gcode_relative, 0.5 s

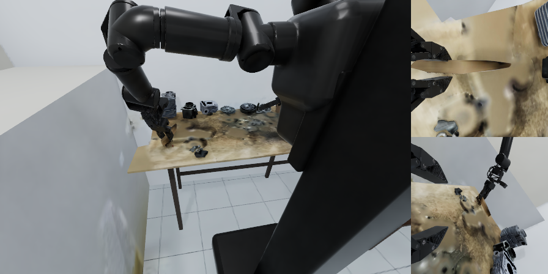R 359 -41 185, -3 94 -33, 84 -16 -53, 84. L 313 520 56, 39 -15 -91, -36 -93 0, 30. Camera -447 413 555, 82 -12 -55, -15 -99 0

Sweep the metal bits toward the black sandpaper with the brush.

T1 G91 G1 X0.0 Y0.0 Z0.0 A0.0 B0.0 C0.0 S85.2
T2 G91 G1 X4.6 Y8.6 Z0.4 A-0.1 B0.3 C1.0 S19.1
